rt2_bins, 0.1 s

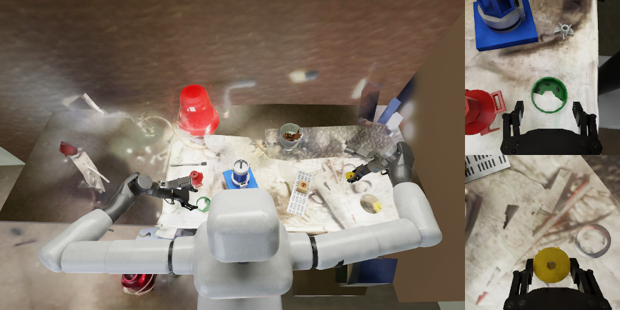R 386 -549 70, 15 19 -97, 77 -63 -1, 51. L 289 190 81, 4 -71 -70, -100 -7 0, 72. Camera -124 25 1135, 52 -1 -86, -3 -100 -1

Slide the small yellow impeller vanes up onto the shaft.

0 129 128 132 128 127 128 220 128 128 128 128 128 128 0
